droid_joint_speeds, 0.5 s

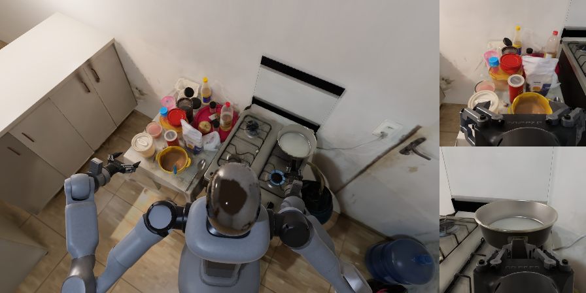R joints -110 43 29 133 44 -6 40, 404 -340 250, 92 -18 -35, -19 -98 0, 26. L joints 143 -53 -113 -122 -52 35 51, 301 465 387, 75 -30 -59, -37 -93 0, 102. Camera -184 29 1475, 47 2 -88, 8 -100 2

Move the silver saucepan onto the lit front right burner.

[-0.03, -0.02, 0.08, 0.08, 0.05, -0.05, 0.02, 1.00, 0.00, 0.00, 0.00, 0.00, 0.00, 0.00, 0.00, 0.00]
